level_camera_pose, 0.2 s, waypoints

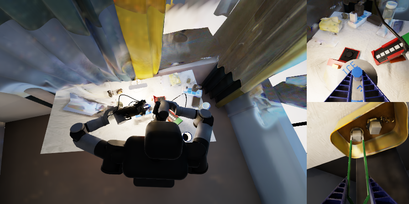R 25 1156 98, -20 86 -47, 92 0 -40, 35. L -20 1114 319, 77 50 40, 46 -1 -89, 18. Camera 1297, 1 95 30, 100 -1 0
R506789274480586453592500460035 L495779330577550540546499411018

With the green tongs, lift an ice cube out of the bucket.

R506790274479586453592500460000 L495779330577550540546499411000
